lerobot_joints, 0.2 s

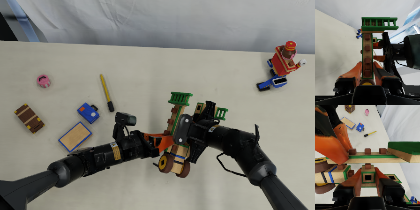R joints 13 86 -52 36 29 -85, 329 -109 187, 47 45 -76, 88 -29 38, 31. L joints -40 96 -42 45 -42 -82, 289 -50 195, 40 -87 -28, -48 -46 75, 31. Camera -17 -42 989, 46 2 -89, 4 -100 0
{"right_j1.pos": 13.5, "right_j2.pos": 86.4, "right_j3.pos": -52.2, "right_j4.pos": 35.8, "right_j5.pos": 28.6, "right_j6.pos": -84.5, "right_grip.pos": 31, "left_j1.pos": -39.6, "left_j2.pos": 96.3, "left_j3.pos": -41.8, "left_j4.pos": 45.3, "left_j5.pos": -42.1, "left_j6.pos": -81.9, "left_grip.pos": 31}

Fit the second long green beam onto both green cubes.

{"right_j1.pos": 13.5, "right_j2.pos": 86.4, "right_j3.pos": -52.2, "right_j4.pos": 35.8, "right_j5.pos": 28.6, "right_j6.pos": -84.5, "right_grip.pos": 0, "left_j1.pos": -39.4, "left_j2.pos": 97.8, "left_j3.pos": -41.6, "left_j4.pos": 44.4, "left_j5.pos": -44.9, "left_j6.pos": -80.8, "left_grip.pos": 0}
